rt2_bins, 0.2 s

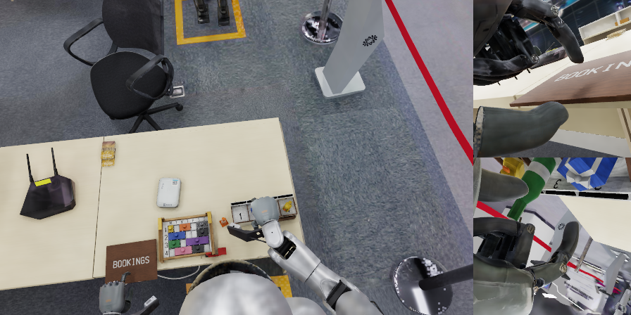R 432 -101 107, 20 -26 -94, 86 51 4, 43, tips -59 139 34, -16 194 82, -19 120 31, -40 123 35, -59 115 34. L 221 388 21, 51 3 -86, -86 -5 -51, 45, tips 44 -116 93, 41 -166 121, 16 -111 61, -1 -116 67, -23 -112 66. Camera 35 -6 1305, 46 -1 -89, -6 -100 -2

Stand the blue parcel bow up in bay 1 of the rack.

0 127 132 123 128 128 128 64 128 128 128 128 128 128 128 128 128 128 128 128 128 128 128 128 128 128 128 128 128 113 128 128 128 128 128 128 128 128 128 128 128 128 128 128 128
